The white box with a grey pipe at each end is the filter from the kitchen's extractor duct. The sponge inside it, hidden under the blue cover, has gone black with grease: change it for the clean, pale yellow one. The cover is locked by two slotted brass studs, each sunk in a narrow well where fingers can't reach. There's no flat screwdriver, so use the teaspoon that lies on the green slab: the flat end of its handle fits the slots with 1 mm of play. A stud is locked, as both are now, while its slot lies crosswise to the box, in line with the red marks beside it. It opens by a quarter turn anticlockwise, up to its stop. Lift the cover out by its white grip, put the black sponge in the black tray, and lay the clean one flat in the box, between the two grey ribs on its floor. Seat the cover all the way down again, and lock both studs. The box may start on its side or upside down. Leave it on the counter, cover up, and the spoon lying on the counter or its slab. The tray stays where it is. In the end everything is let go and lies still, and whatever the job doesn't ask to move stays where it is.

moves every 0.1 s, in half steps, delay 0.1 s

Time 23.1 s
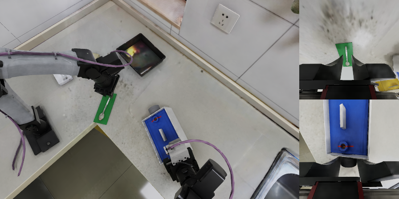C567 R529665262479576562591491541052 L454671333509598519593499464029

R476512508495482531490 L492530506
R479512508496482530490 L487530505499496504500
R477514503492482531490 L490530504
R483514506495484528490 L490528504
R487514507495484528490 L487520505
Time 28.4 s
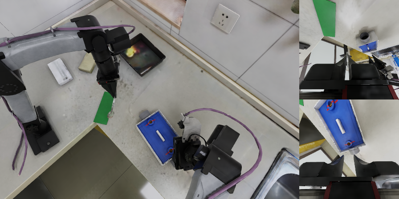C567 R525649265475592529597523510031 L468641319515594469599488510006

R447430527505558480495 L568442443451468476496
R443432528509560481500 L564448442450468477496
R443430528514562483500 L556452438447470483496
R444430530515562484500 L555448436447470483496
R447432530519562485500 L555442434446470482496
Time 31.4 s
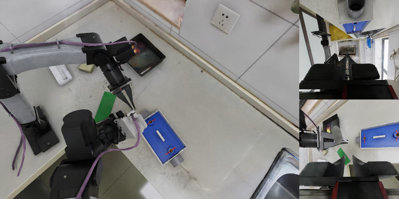C567 R480629292543559568552546428026 L486633304544566439587487548006

R501446496517508505500
R501446496517508505500
R501446496517506505500
R500450497516506504500
R500462497511504503500
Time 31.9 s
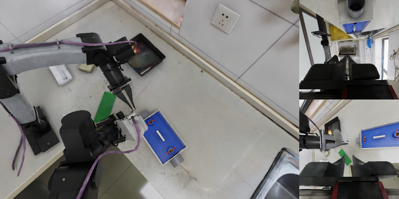C567 R480625291544557570549550429026 L486633304544566439587487548006

R499480501507502501500
R499490504
R499492504
R499494504
R499494504
R500494503
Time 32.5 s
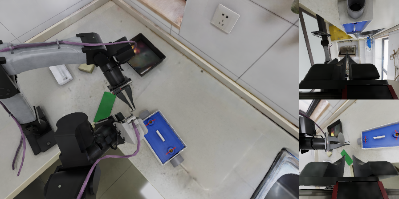C567 R480623291544555571548552429026 L486633304544566439587487548006

R499494501
R499494501
R499496501
hold
hold
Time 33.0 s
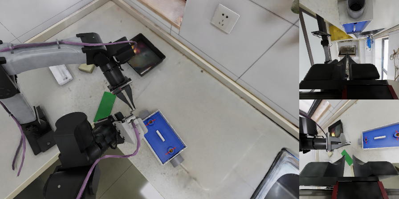C567 R480623291544555571548553430026 L486633304544566439587487548006

hold
R516498507
R530498515
R527500515
R533508515
R532516516493500499500
R530520518492498500500
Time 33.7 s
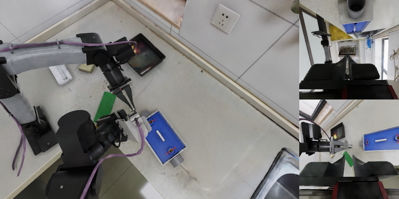C567 R483619293545552573547555431026 L486633304544567439587487548006

R523526516492498500500
R520534514489498500500
R520534514489498500500
R523532514490498499500
R526534514490498499500
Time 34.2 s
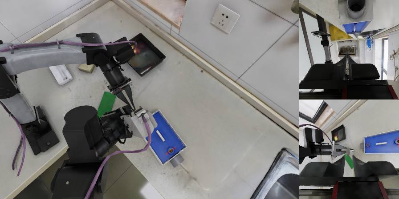C567 R486617295545552573547556432026 L486633304544567439587487548006

R524534515489498500500
R520532514490498502500
R513532510490498502500
R510534507490498502500
R509534505492498500500
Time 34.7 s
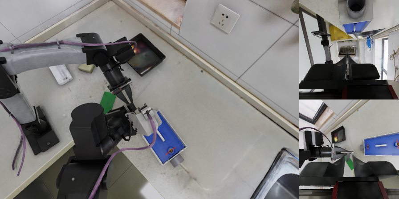C567 R488617296545552573547556432026 L486633304544567439587487548006

R510536504489498500500
R510536504489498500500
R509532503492498500500
R504522501494498500500
R501512499
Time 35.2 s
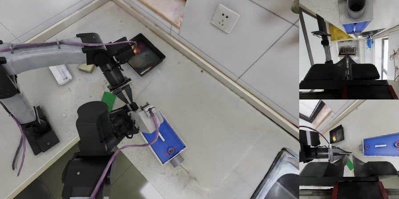C567 R489620297544554572548554430026 L486633304544567439587487548006

R500510497
R501508499
R501508499
R501508499
R500508497
R500506497
R500506497
R500506497
R500506497
hold
